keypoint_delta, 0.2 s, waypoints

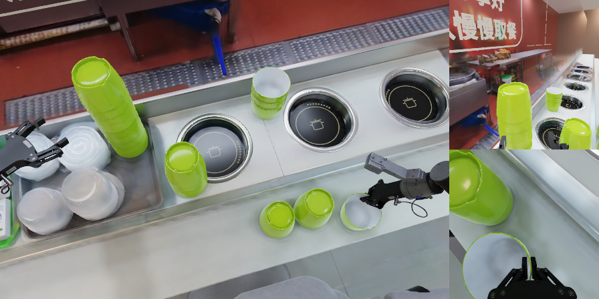R 424 987 286, -44 89 7, 46 17 87, 5. L -360 615 315, 63 19 75, 76 -1 -64, 70. Camera 1047, 0 91 41, 100 0 0

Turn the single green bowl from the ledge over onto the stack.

R500500500502501505497499496 L500500500499500500499500500
